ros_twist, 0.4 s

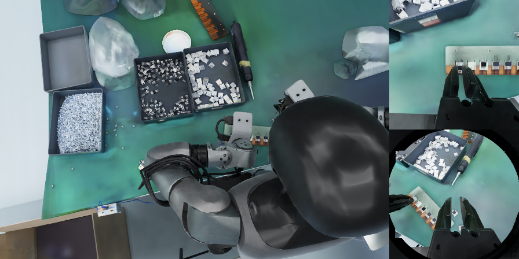R 244 -124 98, 63 32 -71, 46 -89 1, 15. L 190 8 26, 46 -13 -88, -30 -95 -2, 9. Camera 38 160 756, 26 -5 -96, -19 -98 0

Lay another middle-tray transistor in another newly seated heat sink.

right_twist: {linear: {x: 0.000, y: 0.000, z: 0.000}, angular: {x: 0.00, y: 0.00, z: 0.00}}
right_gripper: {position: 0.014}
left_twist: {linear: {x: 0.000, y: -0.003, z: -0.001}, angular: {x: -0.01, y: 0.01, z: 0.00}}
left_gripper: {position: 0.002}
